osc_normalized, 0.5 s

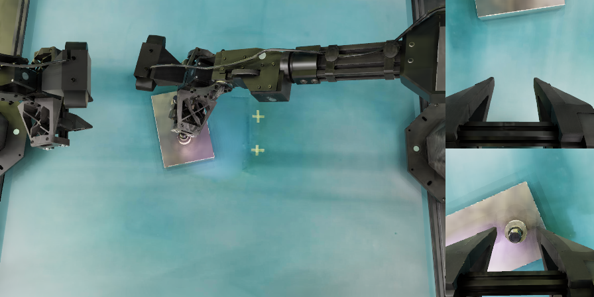R 73 77 55, 6 41 -91, 99 -15 0, 43. L 23 228 132, 3 -41 -91, -100 -10 1, 43. Camera -181 4 786, 22 -2 -97, 3 -100 3

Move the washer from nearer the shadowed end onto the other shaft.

[0.000, 0.004, 0.009, 0.003, -0.002, -0.005, 0.60, 0.000, 0.000, 0.000, 0.000, 0.000, 0.000, -0.35]
